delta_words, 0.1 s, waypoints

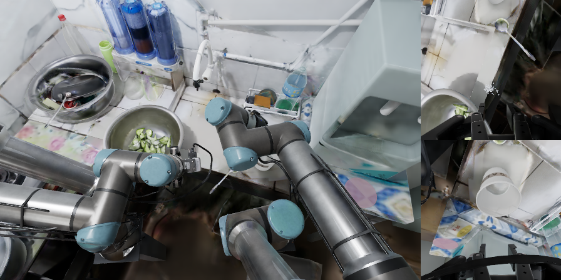R 231 679 418, 69 70 18, -23 -3 97, 38. L -107 752 335, 4 90 43, 9 43 -90, 37. Camera 930, 1 86 51, 100 -1 0

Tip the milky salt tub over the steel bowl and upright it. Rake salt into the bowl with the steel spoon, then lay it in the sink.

R left 11 down 39 near 23 tipaway 4 cw 17 tipright 2 open 1 L right 97 down 80 near 55 tipaway 1 ccw 23 tipright 13 open 1
